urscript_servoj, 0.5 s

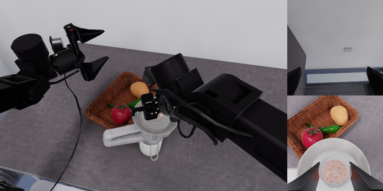R joints 49 79 77 -45 13 18, 284 -46 251, 59 32 -74, 44 -90 -5, 40. L joints -8 77 50 31 34 -90, 406 136 329, 73 -68 3, -3 0 100, 87. Camera -24 -58 631, 65 11 -75, 17 -99 0
servoj([0.8628, 1.3847, 1.3431, -0.7941, 0.2298, 0.3132]) # right
rq_move(138) # right
servoj([-0.1367, 1.3418, 0.8773, 0.5467, 0.5996, -1.5760]) # left
rq_move(2) # left

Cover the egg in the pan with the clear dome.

servoj([0.8602, 1.3759, 1.2842, -0.7255, 0.2182, 0.3105]) # right
rq_move(63) # right
rq_move(0) # left
